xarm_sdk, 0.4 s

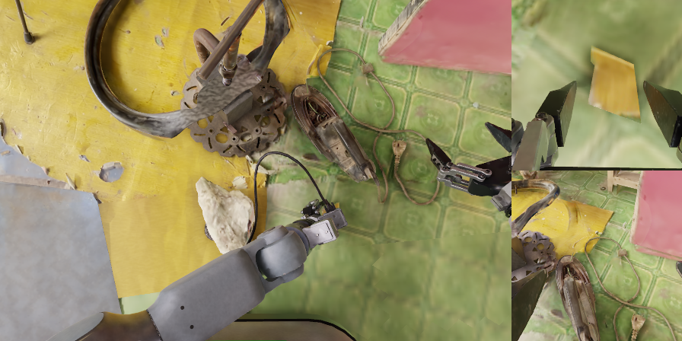R 415 -336 374, 77 21 -60, 26 -97 0, 101. L 276 -217 8, 23 -52 -82, -91 -41 0, 56. Camera 298 3 909, 10 -3 -99, 0 -100 3
right.set_servo_cartesian([415.2, -336.0, 374.5, -179.6, -53.2, 14.6])
right.set_gripper_position(850)
left.set_servo_cartesian([276.0, -217.5, 8.3, -180.0, -34.8, -65.9])
left.set_gripper_position(473)

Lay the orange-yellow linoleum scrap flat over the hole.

left.set_servo_cartesian([274.9, -219.7, 5.2, -180.1, -34.8, -65.9])
left.set_gripper_position(470)
